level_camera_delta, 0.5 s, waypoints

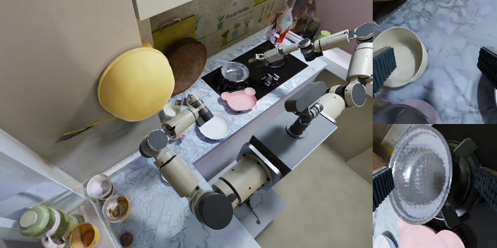R 431 918 1059, -69 68 25, 72 64 24, 75. L 0 945 733, -10 84 54, 97 19 -12, 75. Camera 1070, 0 84 54, 100 0 0

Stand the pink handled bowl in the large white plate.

R500500500500500500501 L476501393479471489501
